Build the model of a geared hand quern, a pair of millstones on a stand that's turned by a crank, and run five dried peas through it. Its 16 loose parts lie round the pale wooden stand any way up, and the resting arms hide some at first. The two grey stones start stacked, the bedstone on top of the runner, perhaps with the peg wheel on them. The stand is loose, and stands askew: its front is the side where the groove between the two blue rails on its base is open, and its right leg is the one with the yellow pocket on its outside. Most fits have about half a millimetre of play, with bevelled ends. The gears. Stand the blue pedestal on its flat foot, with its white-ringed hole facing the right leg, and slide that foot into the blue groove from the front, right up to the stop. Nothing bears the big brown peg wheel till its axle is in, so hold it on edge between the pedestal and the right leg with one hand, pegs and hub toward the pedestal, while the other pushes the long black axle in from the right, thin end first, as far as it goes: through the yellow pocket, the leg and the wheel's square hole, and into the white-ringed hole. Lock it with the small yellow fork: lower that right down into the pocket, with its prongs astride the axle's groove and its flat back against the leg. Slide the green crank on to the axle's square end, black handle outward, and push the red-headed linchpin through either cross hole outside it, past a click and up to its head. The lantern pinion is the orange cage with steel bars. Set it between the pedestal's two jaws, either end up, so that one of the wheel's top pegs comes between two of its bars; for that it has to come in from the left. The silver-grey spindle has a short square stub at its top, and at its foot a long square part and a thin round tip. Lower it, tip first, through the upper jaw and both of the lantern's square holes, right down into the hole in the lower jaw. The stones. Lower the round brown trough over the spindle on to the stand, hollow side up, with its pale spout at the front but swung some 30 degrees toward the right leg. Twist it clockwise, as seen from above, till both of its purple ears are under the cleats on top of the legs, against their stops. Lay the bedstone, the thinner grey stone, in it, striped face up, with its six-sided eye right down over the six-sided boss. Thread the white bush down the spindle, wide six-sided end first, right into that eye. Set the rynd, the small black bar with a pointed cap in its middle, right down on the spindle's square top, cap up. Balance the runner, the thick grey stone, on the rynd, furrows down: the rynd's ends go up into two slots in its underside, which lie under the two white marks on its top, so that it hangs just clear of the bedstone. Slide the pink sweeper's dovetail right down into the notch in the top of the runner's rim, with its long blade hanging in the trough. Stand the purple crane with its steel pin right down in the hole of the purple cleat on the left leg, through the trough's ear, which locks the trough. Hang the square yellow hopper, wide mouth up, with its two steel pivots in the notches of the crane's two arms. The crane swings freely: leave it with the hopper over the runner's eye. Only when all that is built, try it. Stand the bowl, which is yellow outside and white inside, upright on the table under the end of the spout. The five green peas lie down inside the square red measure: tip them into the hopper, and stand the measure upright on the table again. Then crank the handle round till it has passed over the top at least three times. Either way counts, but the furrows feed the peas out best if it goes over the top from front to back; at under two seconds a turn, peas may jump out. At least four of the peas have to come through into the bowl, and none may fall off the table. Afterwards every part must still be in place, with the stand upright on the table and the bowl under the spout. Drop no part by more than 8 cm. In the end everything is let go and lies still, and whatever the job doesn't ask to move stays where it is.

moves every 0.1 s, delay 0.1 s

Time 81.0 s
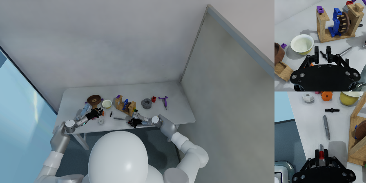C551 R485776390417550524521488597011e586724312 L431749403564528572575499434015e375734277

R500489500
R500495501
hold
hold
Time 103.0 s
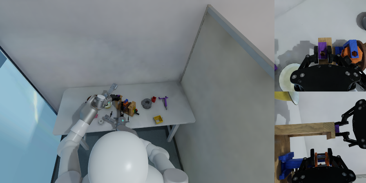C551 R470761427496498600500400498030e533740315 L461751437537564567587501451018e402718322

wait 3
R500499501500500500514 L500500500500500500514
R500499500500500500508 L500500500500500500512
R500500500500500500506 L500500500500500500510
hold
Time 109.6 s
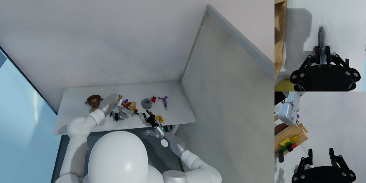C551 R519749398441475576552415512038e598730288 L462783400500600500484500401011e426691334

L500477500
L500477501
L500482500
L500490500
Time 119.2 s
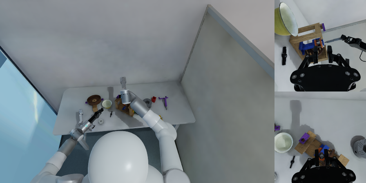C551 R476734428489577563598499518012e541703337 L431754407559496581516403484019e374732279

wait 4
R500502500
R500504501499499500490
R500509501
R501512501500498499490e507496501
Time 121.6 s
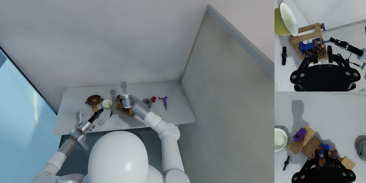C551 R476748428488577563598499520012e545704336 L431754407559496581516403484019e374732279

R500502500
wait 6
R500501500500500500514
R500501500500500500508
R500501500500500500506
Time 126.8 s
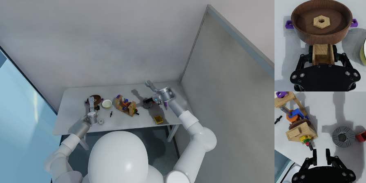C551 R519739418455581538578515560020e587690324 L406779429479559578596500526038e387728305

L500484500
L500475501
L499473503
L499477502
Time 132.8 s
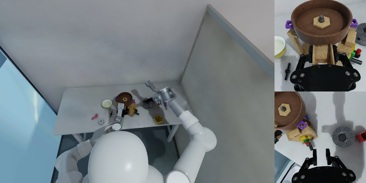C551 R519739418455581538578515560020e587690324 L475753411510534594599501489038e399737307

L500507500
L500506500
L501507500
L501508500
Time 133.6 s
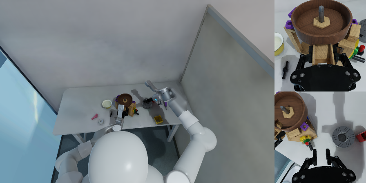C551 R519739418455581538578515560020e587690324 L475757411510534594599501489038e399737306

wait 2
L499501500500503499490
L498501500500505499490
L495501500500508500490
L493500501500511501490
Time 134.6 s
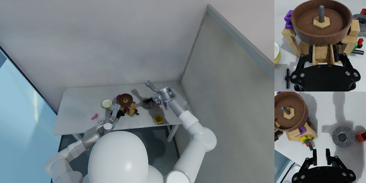C551 R519739418455581538578515560020e587690324 L472757412533534588594500465038e387730303

L495500502500510501490
L494500502500507500490
L494500502500505500490
L496500502500506500490
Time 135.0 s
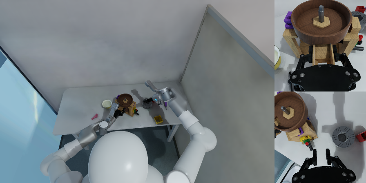C551 R519739418455581538578515560020e587690324 L470757412542534584589500455038e383727302

L495500502500506501490
L495500502500505501490
L496500502500503500490
L497500502500502500490
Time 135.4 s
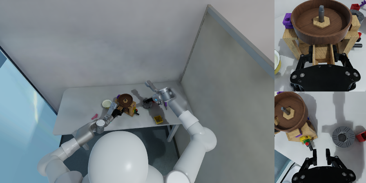C551 R519739418455581538578515560020e587690324 L469757412548534581586500449038e382726302

L498500501
hold
hold
hold
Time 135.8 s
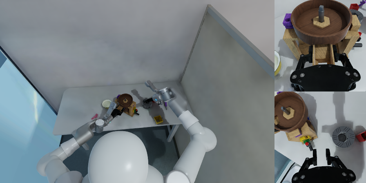C551 R519739418455581538578515560020e587690324 L469757413548534581586500449038e381725302

L499500500500500500514
L499500500500500500508
L500500500500500500506
hold
hold
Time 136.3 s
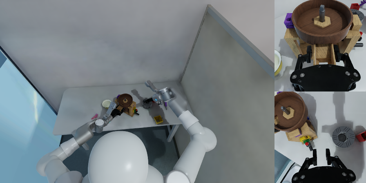C551 R519739418456581540579514559020e587691324 L469757412548534581586500449045e380725301

hold
R503505502501505499500 L499499497
R505510504502509499500 L497498494
R506518505504513499520 L490494485
R509523508506517498520e506513493 L485491478
R511530508506520498514e504516494 L479487472505498500500
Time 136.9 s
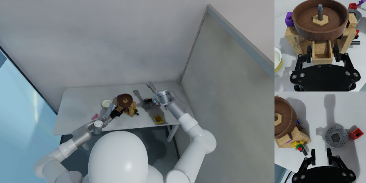C551 R523746423469578555591508540038e588697322 L465753406548532582586501449045e375723295

R515533510507523496500 L476485468510497500500
R514537509508525497500 L479480477513503501500
R511538510508526497500 L482474489516508501500
R510537508507524497500 L477473513507509501500
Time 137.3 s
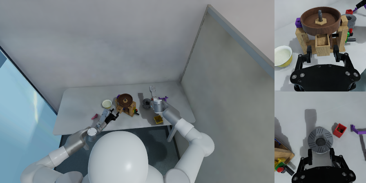C551 R530757428494571571600501507040e586704322 L459744398552517584583511446045e369718288

R509534508506522497500 L474478530495510501500
R508526506504516498500 L458480533491500501500
R504519503503511499500 L447491524487491501500
R504510502502506499500 L457499511489490501500
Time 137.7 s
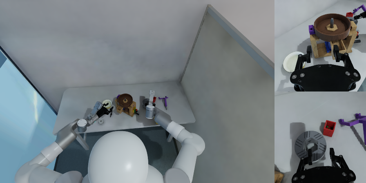C551 R534767431515564575598499481040e579712325 L442740408553531579583502444045e366712287

R499506499 L469498505495491501500
L486500499498495500500
L496500499
hold
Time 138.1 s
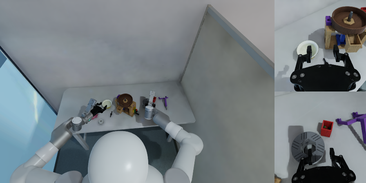C551 R534768431516564575598499481040e577713325 L436740408547533581586501449045e364710285

hold
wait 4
R500503502
R501505505
R502508509
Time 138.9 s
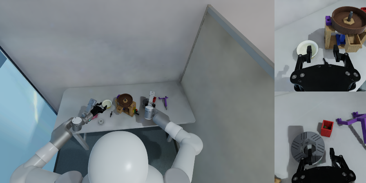C551 R534769433516564575598499481040e576713326 L436740408547533581586501449045e364710285

R503510512499500501500
R502510511
R503509510
R502506507
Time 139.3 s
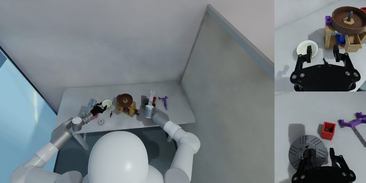C551 R534773437515565575598500481040e573714327 L436740408547533581586501449045e364710285

R502503504
R500501501499500500460
R499500500500500500460
R500500500500500500473
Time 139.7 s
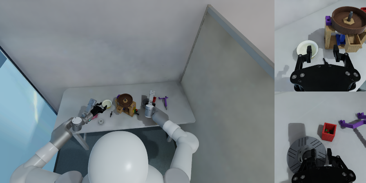C551 R534774438515565574598499480024e572714327 L436740408547533581586501449045e364710285

R500499501500500500476
R500499501500500500476
R500499500500500500476
R500496500
R500493500
R500483501
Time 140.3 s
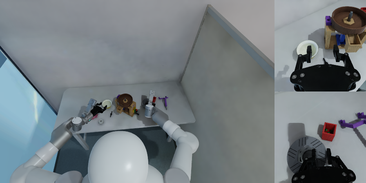C551 R534773437515566574598499481024e573713327 L436740408547533581586501449045e364710285

R501475501
R500474502
R500479502
R500488502
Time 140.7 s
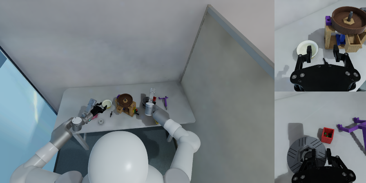C551 R534765437515566574598499481024e574711328 L436740408547533581586501449045e364710285

R500495501
R500498500
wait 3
R496492500499498501490
R492486499499497502490
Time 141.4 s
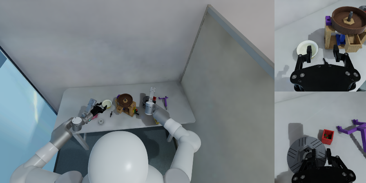C551 R533763437514566574598500482024e575709328 L436740408547533581586501449045e364710285

R482471499499493504490
R474463497498489506490
R465455497500485506490
R461455496501484505490
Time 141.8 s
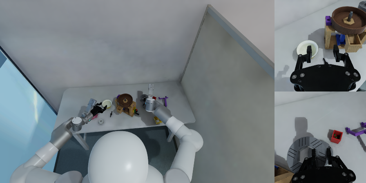C551 R522748435496569573600506499024e576704328 L436740408547533581586501449045e364710285

R455459495502482503490
R453462496504481502490
R448472496504481500490e489496507
R445480496504480498490e483498509
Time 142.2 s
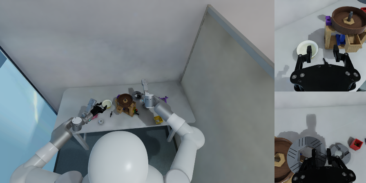C551 R502735433475565571596507528024e574700331 L436740408547533581586501449045e364710285

R447495497503482497490
R455505499502485495490
R468511499501489495490
R481510501501494497490
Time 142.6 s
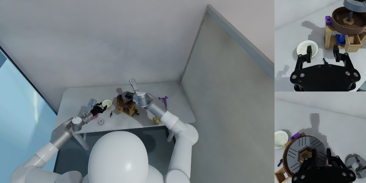C551 R485736431464565567589501546024e568699333 L436740408547533581586501449045e364710285

R493507502
R497503500
hold
hold
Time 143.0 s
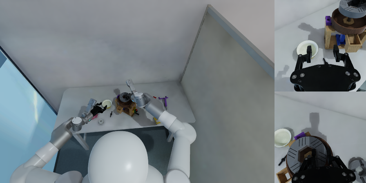C551 R484737432464565567588500547024e566699334 L436740408547533581586501449045e364710285

R500502500
R500503500
R500508499500500499490
R501512499
R500515499
R500515499
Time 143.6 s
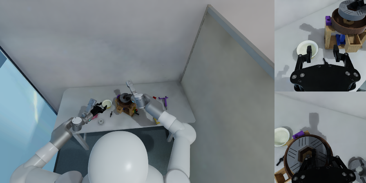C551 R484741432465565567588499547024e566700334 L436740408547533581586501449045e364710285

R500512499
R501510500
R501509500
R501510500
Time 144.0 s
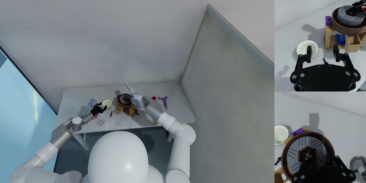C551 R484745431465565567588499547024e566701334 L436740408547533581586501449045e364710285

R500507500
R501506500
R500507500
R500507500
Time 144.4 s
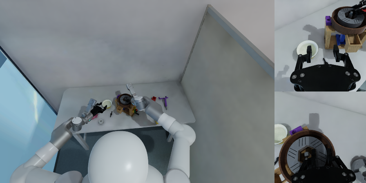C551 R484748431465565567588499547024e566702333 L436740408547533581586501449045e364710285

R500505500
R500504500
R500503500
R500502500
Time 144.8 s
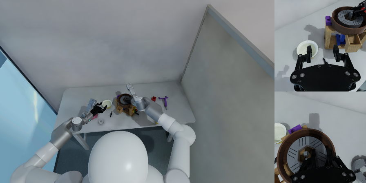C551 R484748431465565567588499547024e566703333 L436740408547533581586501449045e364710285

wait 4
R500501500500500500514
hold
hold
R501501500499500499494
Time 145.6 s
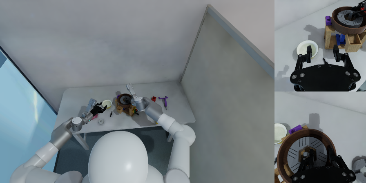C551 R484748432464565568588499547034e565703333 L436740408547533581586501449045e364710285

R500501499499500499493
R500501499500500500495
hold
hold
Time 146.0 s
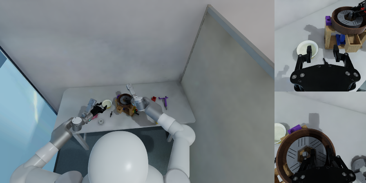C551 R484749432465565567588499547029e565703333 L436740408547533581586501449045e364710285

hold
R501498498 L497507496496499502500
R502496496 L495513493493499504500
R505491491 L490524486487497507508
R507485488 L486536480481495510508
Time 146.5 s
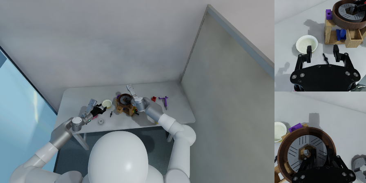C551 R485748429465565567588499547029e567703333 L434746405543545578588499452047e364709285

R506486490 L484542476478495512505
R506488492 L483543474476495512500
R503491497 L485541476477495511500
R501493501 L486538479480495511500
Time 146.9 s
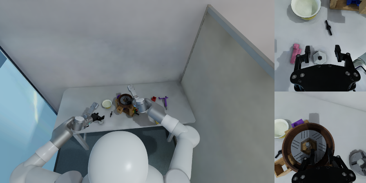C551 R487745425465566567588499547029e571702331 L426767392525579557592499461052e365709288

R500495502 L491527485486497508500
R500495502 L495518490490498505500
R500495502 L497509496495499503500
R500496501 L500502500
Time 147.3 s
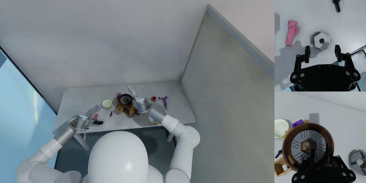C551 R487744426465565567588499547029e571702331 L424773388519586547593500463052e367710291

R500498501
hold
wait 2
L500504501
L501507503
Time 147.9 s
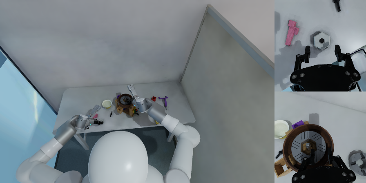C551 R487744426465565567588499547029e571702331 L424774389518586547593500463052e368711292

L503511505
L504514507500499499500
L504514506
L503513505e502497506
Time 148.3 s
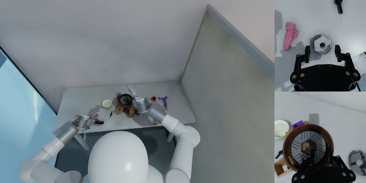C551 R487744426465565567588499547029e571702331 L425779392519586547593500464052e369712294

L502508503e501494505
L500503502
L501501502501500500460
L501501501500500500460
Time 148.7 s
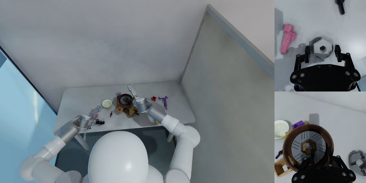C551 R487744426465565567588499547029e571702331 L425780393518586548593500464039e369711296

L500500500500500500460
L500500499500500500464
L500500499500500500464
L500501499500500500464
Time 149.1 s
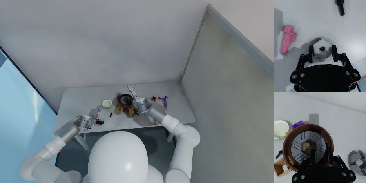C551 R487744426465565567588499547029e571702331 L425780393518586548593500464038e369711296

L500497500
L500494500
L500484500
L500475501
L500475503
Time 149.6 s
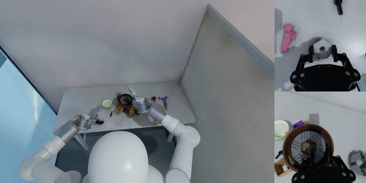C551 R487744426465565567588499547029e571702331 L425776392518586547593500464038e369710296

L500480502e497487502
L499489501e497489501
L498495502
hold
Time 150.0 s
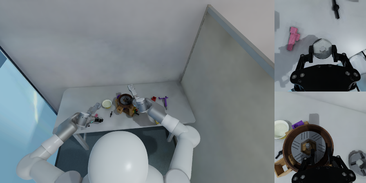C551 R487744426465565567588499547029e571702331 L425771392518586547593500464038e368707295

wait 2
R498497499498501504500 L504495503503500496490
R495494498496503508500 L507490505505499492490
R492489496493508515500 L511483508509498484490
R489486494490512521500 L517476511514498477490
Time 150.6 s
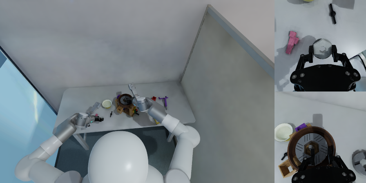C551 R485739425460564565591518539029e571704331 L430765396533575558592487464038e366707291

R485483493488512524500 L516474511515497476490
R483482492488512525500 L518474511515497475490
R483481492488513525500 L520474512515497473490
R482482491487513526500 L520475512515497473490
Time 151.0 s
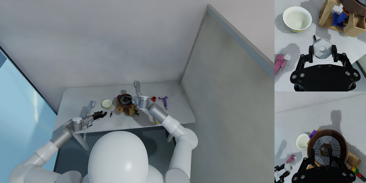C551 R479732423451560563584551518029e570709330 L438753402551545573586465462038e365709286

R482481491487513526500e489524495 L520476513515497473490
R484482491487513525500e486528494 L522477513515497473490
R483483491488512525500 L523478513515497473490
R484483492489511523500 L524477514515497473490
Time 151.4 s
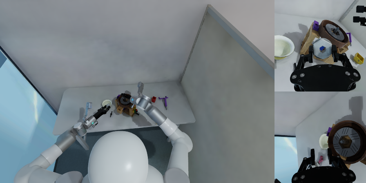C551 R473724420442552563560579490029e566718328 L446740408557503582569445453038e370719287

R488489493492508517500 L525476515515497473490
R491493494494505511500e481522494 L526475515516498472490
R495498496497502505500e482520495 L525476514515498473490
R495500496499499503500 L524478515514497475490
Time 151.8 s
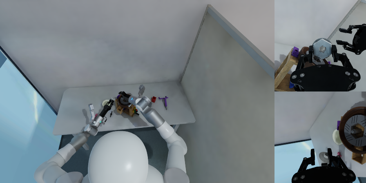C551 R469720418439547564544587478029e561724326 L455729414548461579547436440038e384733295

R499502498 L518484512510498482490e549528514
R499501498 L513490509506499487490e538518509
R499501498e493506498 L504496505503499493490
R499501498e493506498 L502499502
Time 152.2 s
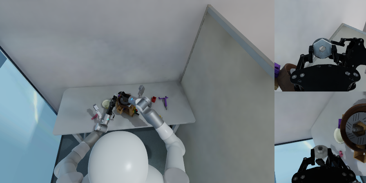C551 R470720418439547564544587478029e559726325 L461724417537444574536435433038e399742300

R498501498 L498499501
L498499501
hold
hold
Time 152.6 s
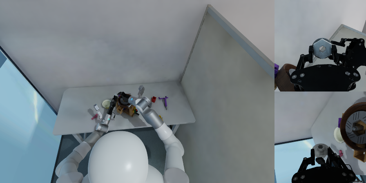C551 R469720418438547563544587478029e558727325 L461724417537444574536435433038e400742300

hold
hold
hold
hold
